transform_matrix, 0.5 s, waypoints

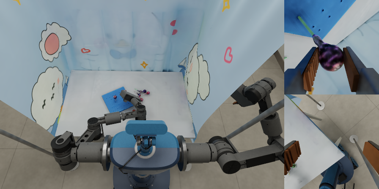R 300 -494 382, 30 1 -95, -67 -71 -22, 68. L 510 137 88, 73 42 -54, 3 77 64, 25. Camera -174 26 1229, 50 -2 -86, 0 -100 2
right matrix: 0.676 -0.672 0.302 0.300 -0.707 -0.707 0.009 -0.494 0.208 -0.220 -0.953 0.382; gripper: 0.068
left matrix: -0.688 0.028 0.725 0.510 0.477 0.770 0.423 0.137 -0.547 0.637 -0.544 0.088; gripper: 0.025

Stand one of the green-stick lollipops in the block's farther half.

right matrix: 0.676 -0.672 0.303 0.300 -0.707 -0.707 0.009 -0.494 0.208 -0.220 -0.953 0.382
left matrix: -0.687 0.029 0.726 0.511 0.477 0.772 0.420 0.138 -0.549 0.635 -0.544 0.083; gripper: 0.011
